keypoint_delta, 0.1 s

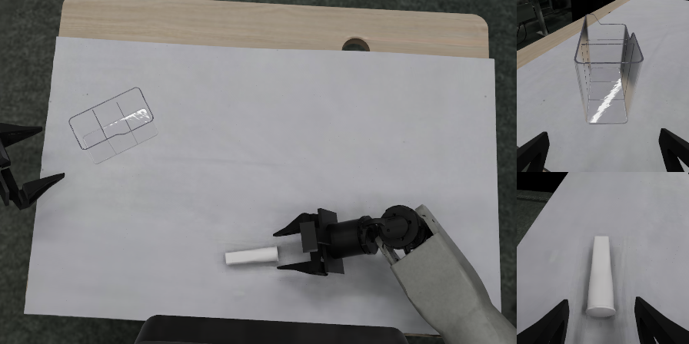R 41 1238 175, -88 47 -10, -11 0 99, 52. L -352 1206 333, 84 33 43, 46 1 -89, 89. Camera 1272, 0 97 24, 100 0 0

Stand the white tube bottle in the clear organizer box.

R497507499501500496500500505 L500500500
